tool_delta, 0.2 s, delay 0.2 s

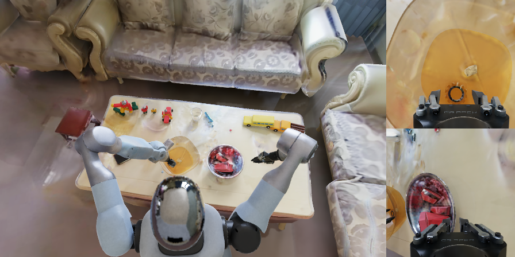R 360 1209 532, -59 79 15, 77 61 -19, 17. L -123 1318 568, 18 97 19, 74 0 -68, 60. Camera 1331, 1 85 53, 100 -1 0

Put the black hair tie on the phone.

R500500500500500500501 L503500497500501500471
